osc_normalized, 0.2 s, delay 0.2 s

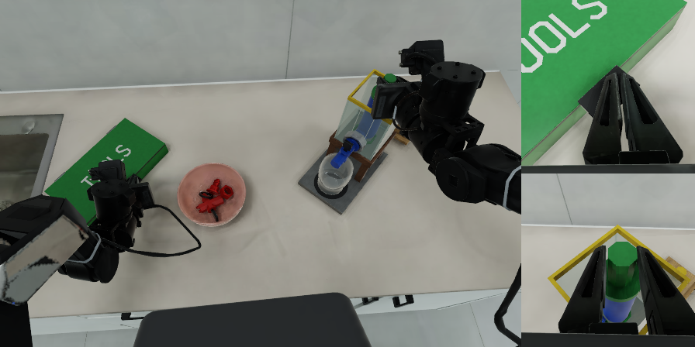R 495 -269 276, 94 -1 -35, -1 -100 1, 20. L 461 249 52, 87 7 -49, 9 -100 1, 3. Camera 98 -2 722, 47 -4 -88, -9 -100 0

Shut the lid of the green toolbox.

[-0.011, 0.001, -0.052, 0.001, -0.001, 0.006, 1.00, 0.000, 0.000, 0.000, 0.000, 0.000, 0.000, 0.96]
